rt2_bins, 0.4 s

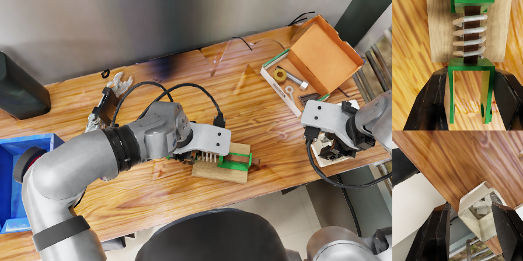R 181 -271 102, 7 13 -99, 78 -63 -3, 39. L 251 -23 50, -10 -21 -97, -91 42 0, 38. Camera 87 15 698, 30 -8 -95, -27 -96 0

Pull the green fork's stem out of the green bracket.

0 129 146 125 141 118 137 119 128 128 128 128 128 128 255
